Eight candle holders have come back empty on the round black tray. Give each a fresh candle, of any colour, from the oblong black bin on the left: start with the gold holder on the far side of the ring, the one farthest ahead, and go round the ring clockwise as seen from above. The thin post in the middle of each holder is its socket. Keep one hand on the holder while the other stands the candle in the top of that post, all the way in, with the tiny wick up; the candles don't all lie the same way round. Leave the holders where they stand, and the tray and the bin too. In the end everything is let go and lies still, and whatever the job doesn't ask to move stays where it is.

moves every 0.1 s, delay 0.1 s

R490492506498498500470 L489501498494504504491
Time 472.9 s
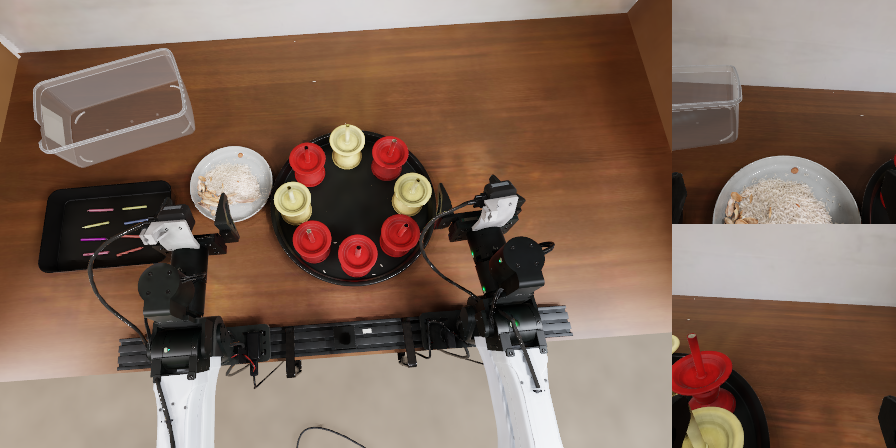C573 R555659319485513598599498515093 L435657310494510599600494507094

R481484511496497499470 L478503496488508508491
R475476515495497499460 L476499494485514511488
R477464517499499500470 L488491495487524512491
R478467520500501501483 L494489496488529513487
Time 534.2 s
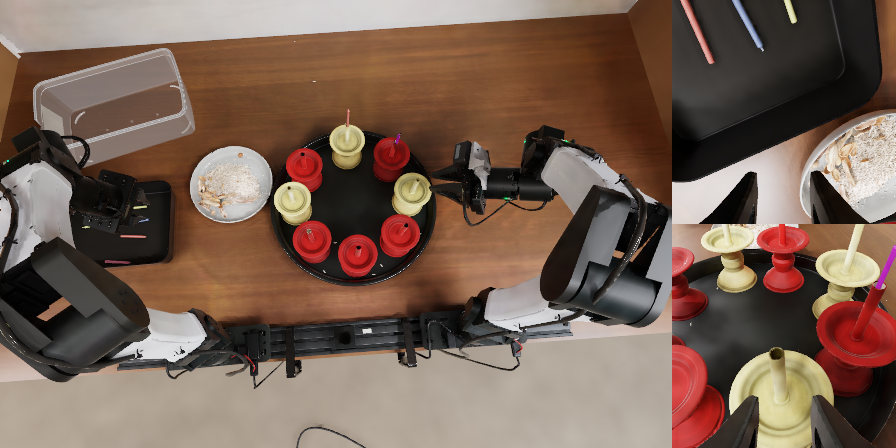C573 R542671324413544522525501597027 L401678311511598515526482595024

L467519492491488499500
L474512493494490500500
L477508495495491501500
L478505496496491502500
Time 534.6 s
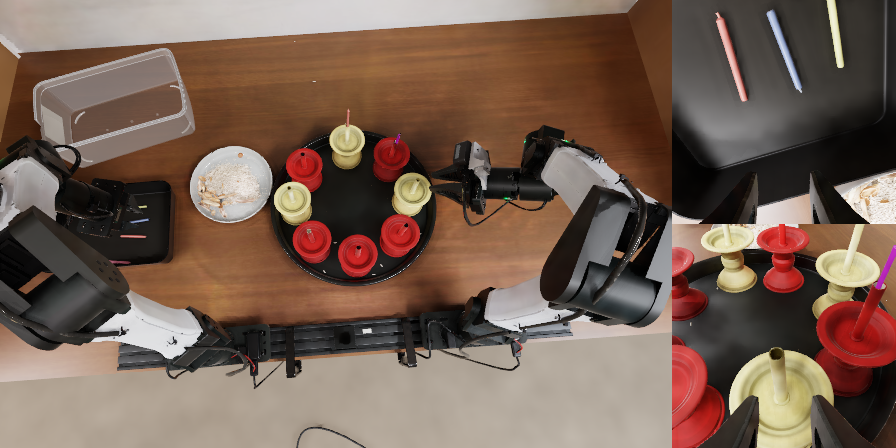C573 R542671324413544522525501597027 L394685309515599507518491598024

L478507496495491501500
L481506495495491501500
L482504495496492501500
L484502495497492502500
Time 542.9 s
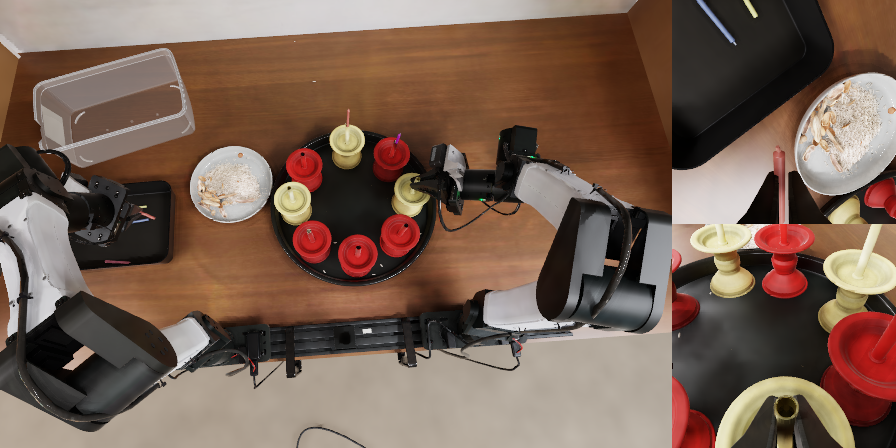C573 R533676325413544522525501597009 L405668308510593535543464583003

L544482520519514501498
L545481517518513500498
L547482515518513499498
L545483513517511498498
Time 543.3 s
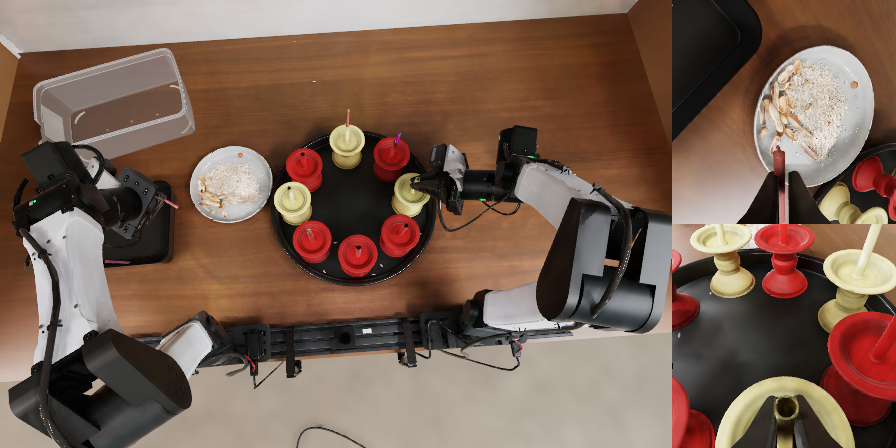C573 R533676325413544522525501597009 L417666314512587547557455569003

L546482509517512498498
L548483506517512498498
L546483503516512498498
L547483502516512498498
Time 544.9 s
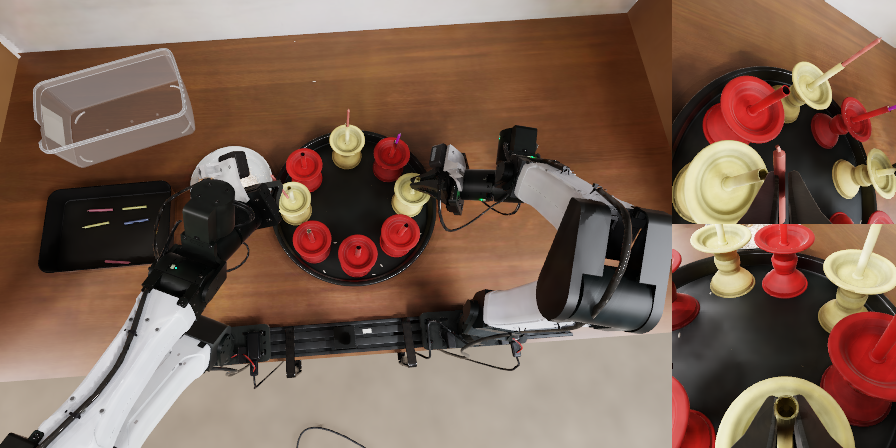C573 R533676325413544522525501597009 L472660318541551576581442495003

L538486500515509501498
L535490500513509501498
L536491500513510503498
L539489501515512503498
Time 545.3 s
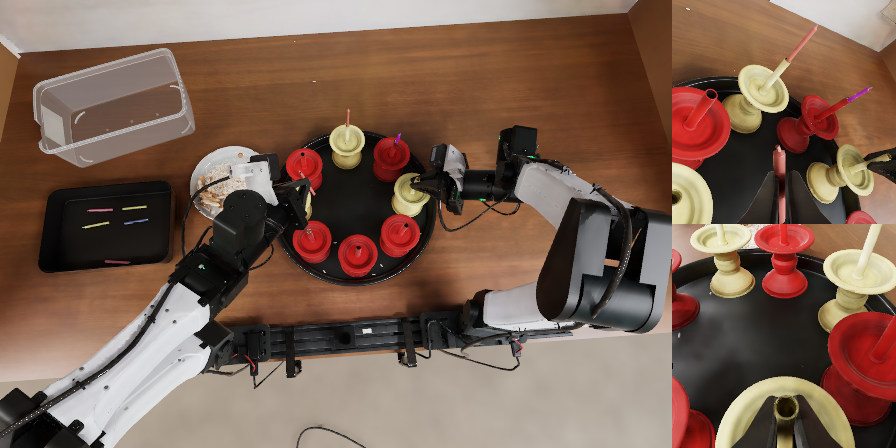C573 R533676325413544522525501597009 L484659319548541578581445479003

L538487500515512503498
L538490499514512504498
L541488499516513503498
L540488499515513503498
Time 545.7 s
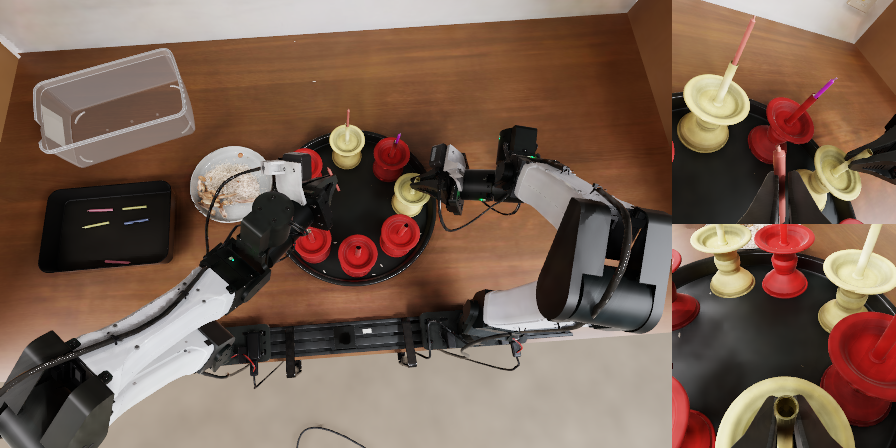C573 R533676325413544522525501597009 L496659321555532577579452463003

L542487499516513503498
L546483500517514502498
L545480501517514501498
L547478502517514501498
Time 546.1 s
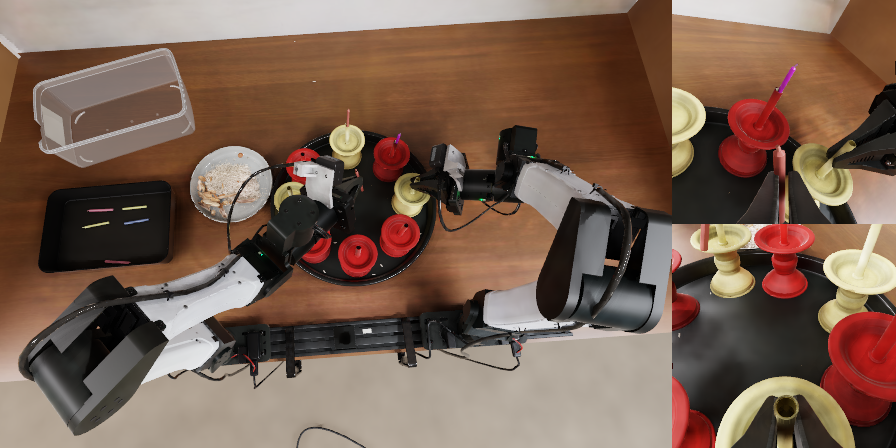C573 R533676325413544522525501597009 L508662322562527573577461449003

L550477501517515500498
L550478500517515500498
L545481499514513499498
L539482498511511498498
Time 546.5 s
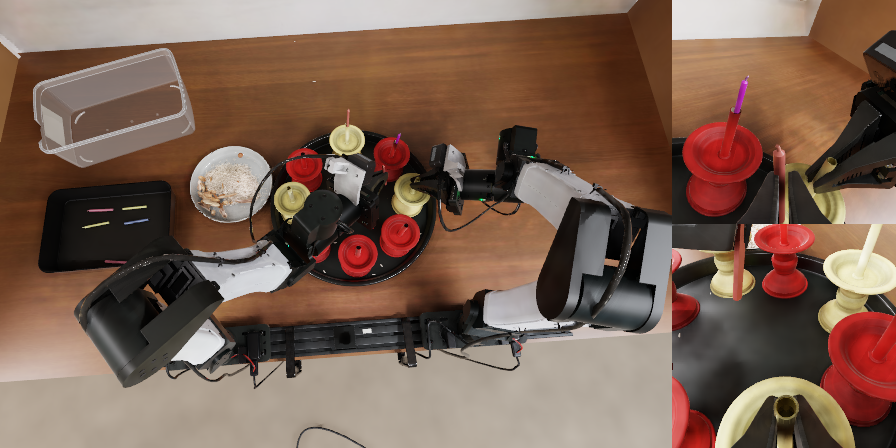C573 R533676325413544522525501597009 L520663325568521570573472437003

L534481498509510497498
L530479498508509496498
L528477498508508496498
L526477497507508496498
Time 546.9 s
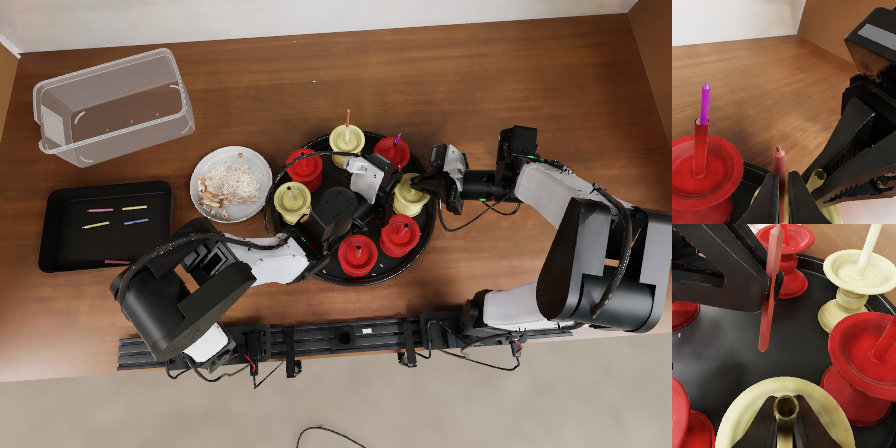C573 R533676325413544522525501597009 L526665326571519568570477433003

L524477496506507495498
L523477496506507495498
L523477496506507495498
L523477497506507495498
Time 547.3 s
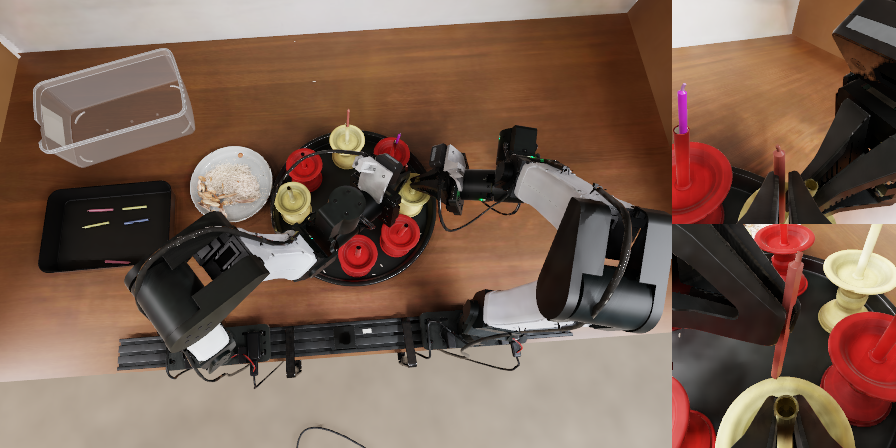C573 R533676325413544522525501597009 L530666327572519567569478431003

L520476496506507495498
L517475495505506495498
L516475494505506495498
L516474494505506495498
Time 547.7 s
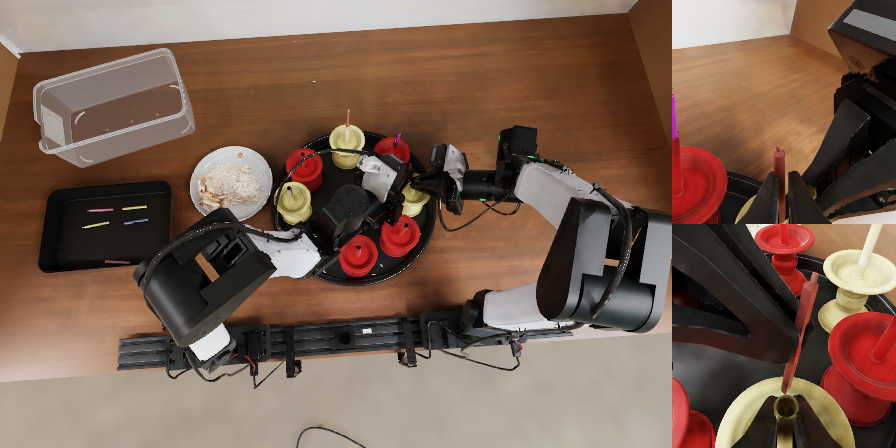C573 R533676325413544522525501597009 L531667327573518566569479430003

L515475495505506495498
L515474495505506495498
L511479495504505495498
L508483496502504496498
L508485496502504496498
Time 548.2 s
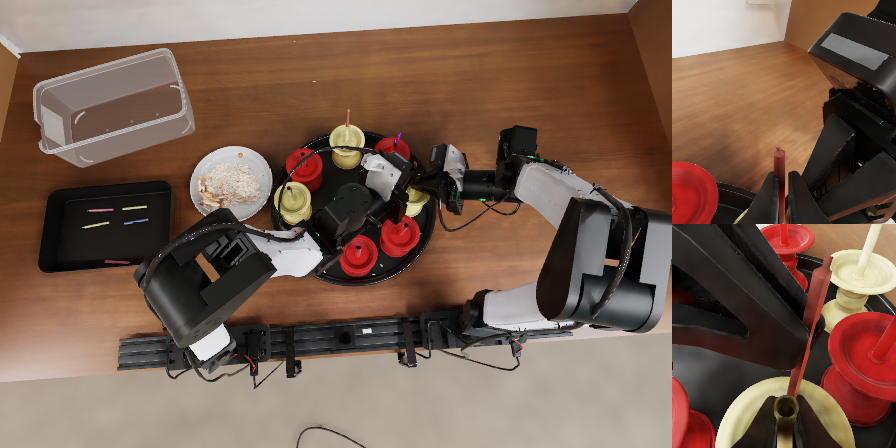C573 R533676325413543522525501597009 L533664327574515566567481429003

L507488495501504497498
L505491494500504498498
L502496494
L496501503
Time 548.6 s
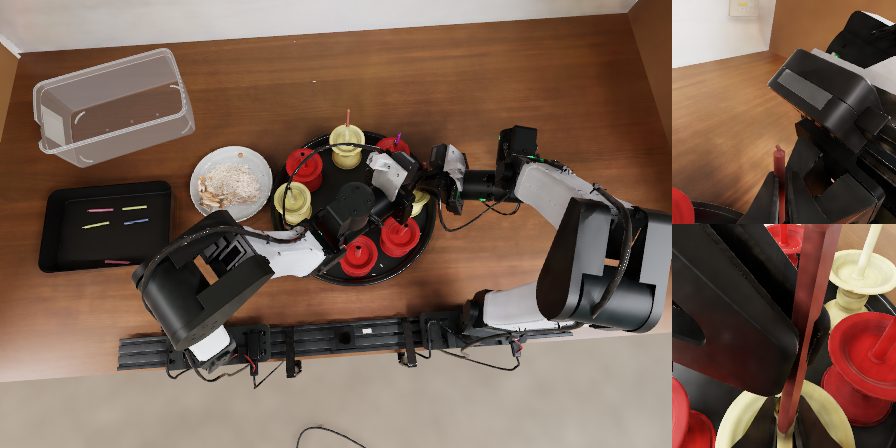C573 R533676325413543522525501597009 L537660325578511561562480424003

L494505506499496501498
L494506506499496501498
L494506506499496501498
L495505505499496501498
L496505504499497501498
L497505502
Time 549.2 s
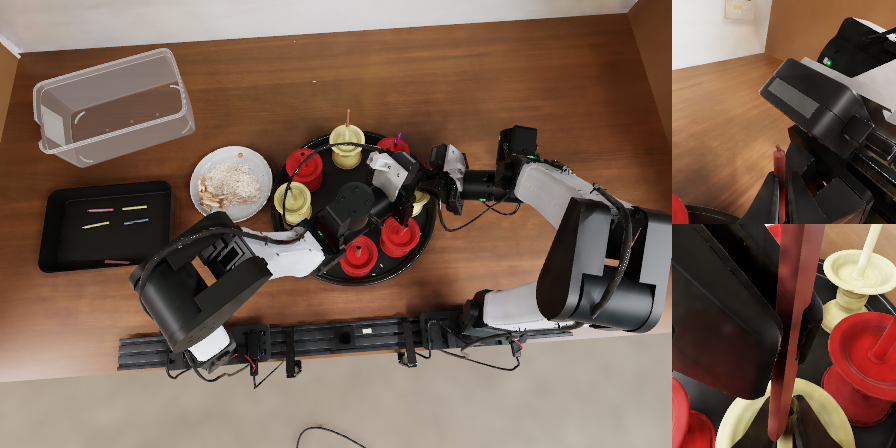C573 R533676325413543522525501597009 L537659325579511561562480424003

L498505501
L498505501
L499505500
L499505500
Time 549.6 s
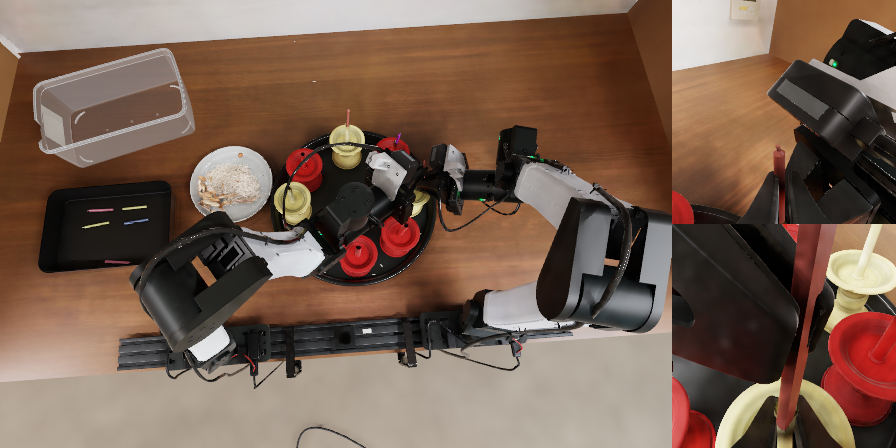C573 R533676325413543522525501597009 L536659325578511562563480425003

L499505499
L499504499
L497506500
L495508500
L493508501
L493507502
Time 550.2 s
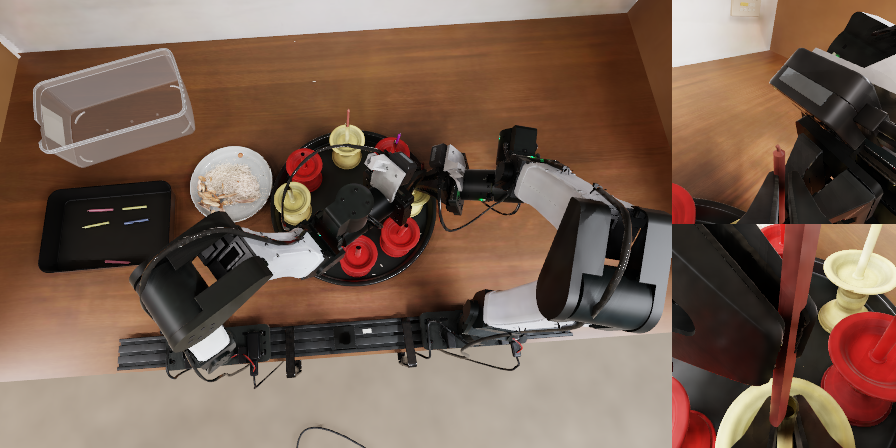C573 R533676325413543522525501597009 L535661325577512562563480425003

L495504502
L498502501
hold
hold
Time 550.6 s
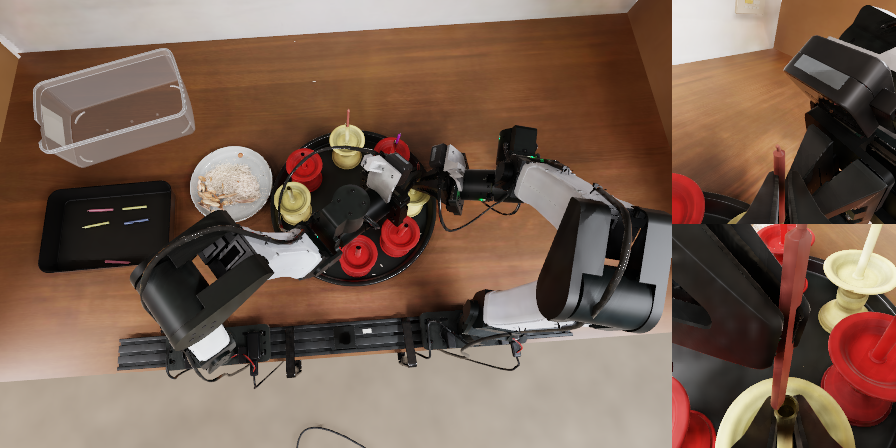C573 R533676325413543522525501597009 L534662325577512563564480426003

hold
hold
hold
hold
hold
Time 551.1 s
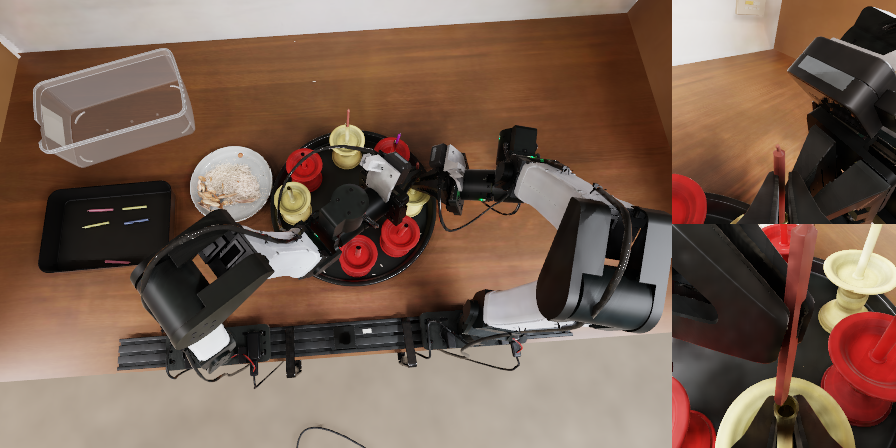C573 R533676325413543522525501597009 L534662326577512563564479426003

hold
hold
L501502500
L501504500501500499498
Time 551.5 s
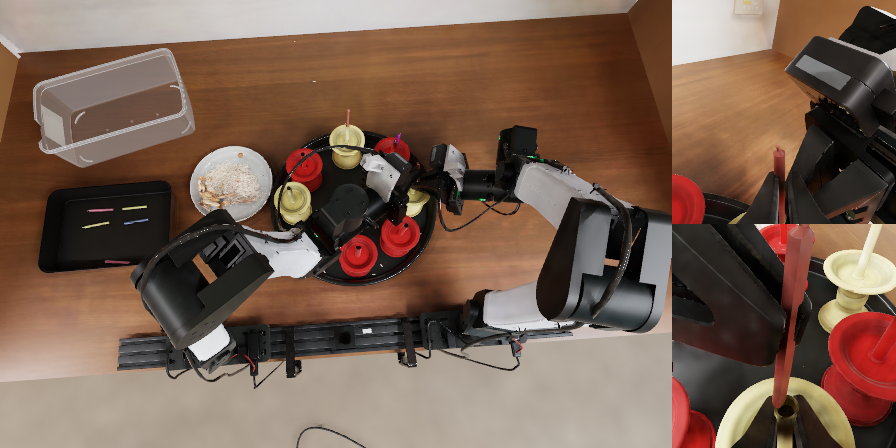C573 R533676325413543522525501597009 L534662326577512562563479425003

L501505500500500500498
L501507500
L501508500
L500509500498500503498
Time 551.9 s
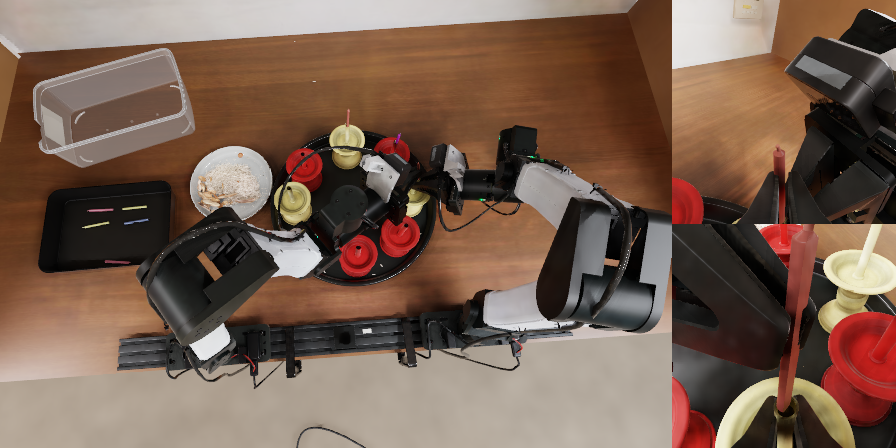C573 R533676325413543522525501597009 L534662326577510562563479425003

L500509499498500503498
L500505499
L500505499
L500505499
L500505499
L500500500500500500498
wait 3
L500500500503500502498
L500501500506501505498
L500501500508501507498
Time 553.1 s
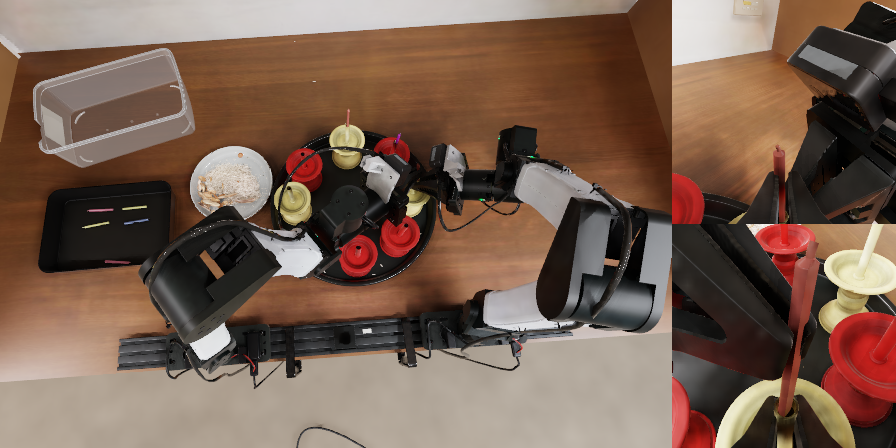C573 R533676325413543522525502597009 L534663326577511562563480425003

L500502500509501508498
L499502501507500506498
L499503501505500505498
L501505500506500506498
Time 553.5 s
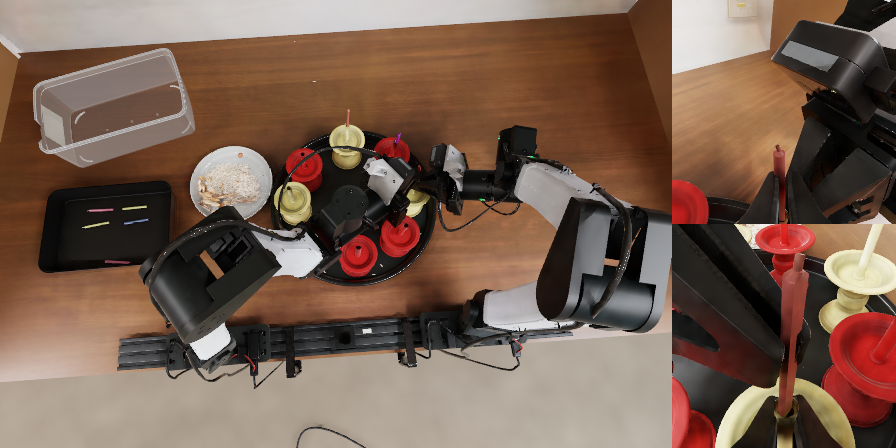C573 R533676325413543522525502597009 L535663325578511561562488423003

L502507498507501507498
L503509497509501508498
L503509498507500507498
L501508499504500505498
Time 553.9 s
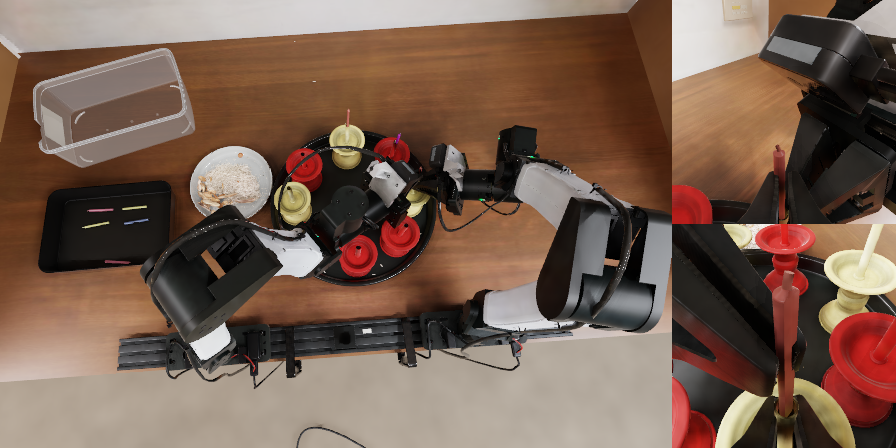C573 R533676325413543522525502597009 L535663325579511560561496421003

L500508500502499504498
L500508500501499504498
L501508500501499503498
L501508500501499503498
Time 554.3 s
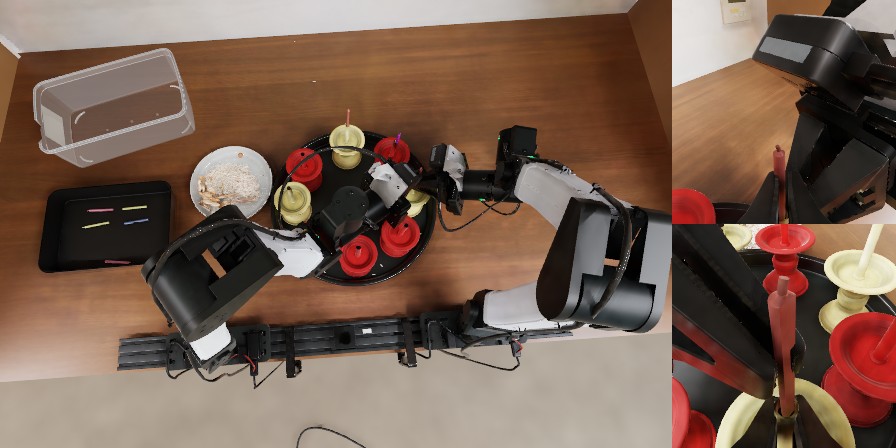C573 R533676325413544522525502597009 L535663325579511560561499421003

L500508500
L499507501
L499507501
L499504501499498502514
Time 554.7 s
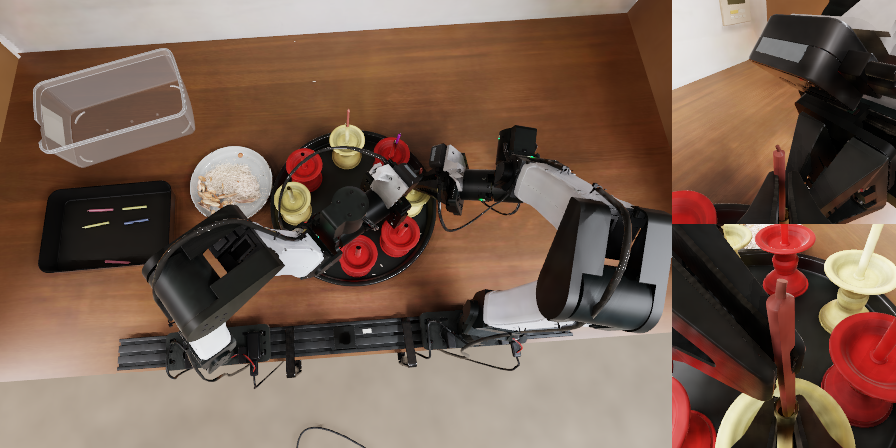C573 R533676325413544522525502597009 L535664325579511560561500420003

L499500501499498502511
L489488498498499503507
L481464493500501501500
L479452491502502498500
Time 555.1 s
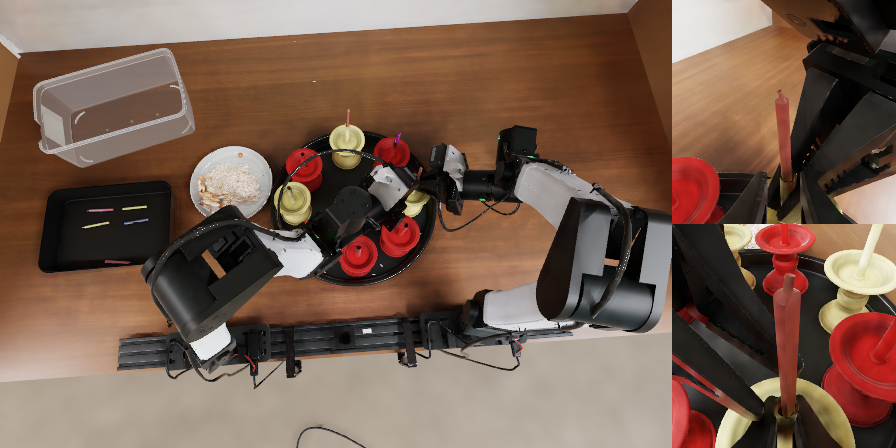C573 R533676325413544522525502597009 L533670324576523560562501422014

L474447495504503498500
L467457498502504502500
L464463498501505504500
R501499500500500500518 L465466497502507503500
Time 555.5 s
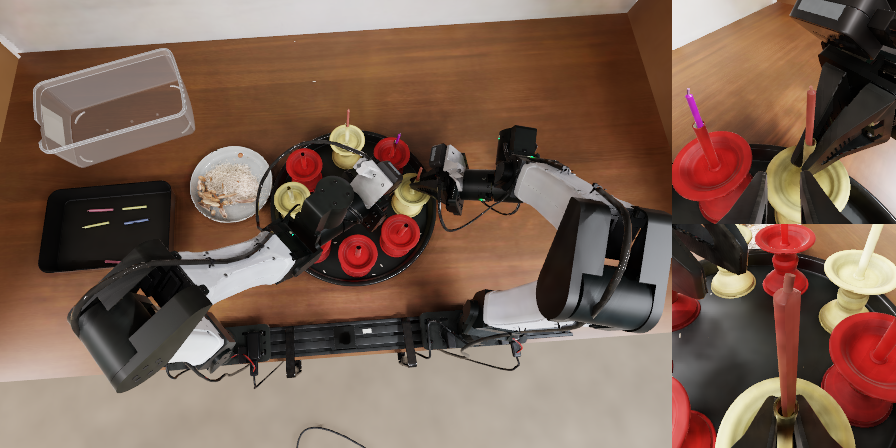C573 R533676325413544522525502597009 L522663322574533559562503422014

R501499500500500500518 L465473496501508504500
R501496500502499501509 L464479496501509505500
R499493500503499503500 L478477496503508501500
R503490500504498503505 L480475496505509500510
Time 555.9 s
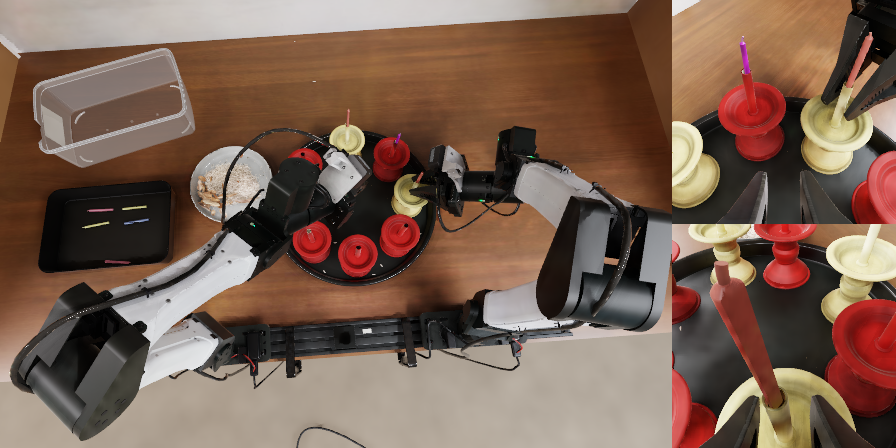C573 R534678325414546521526504597026 L507663322570547554560504420014

R508487499504499503505 L475478496503509503510
R512483501506498502500 L466478499503508504506
R510482507510498502500 L481469502507508500500
R512483506512497501500 L483465504509509500500
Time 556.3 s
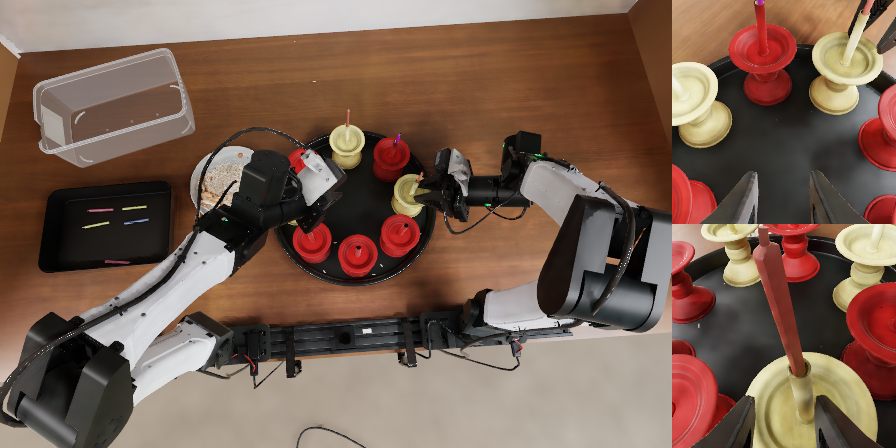C573 R536677322414547519527510596031 L495667319566559547556502417024

R514483500511498502500 L477469504507509502500
R518483499511498501500 L468472505506508504500
R513484503513497501500 L481469507509508501500
R509487501514497500500 L482469507510509501500
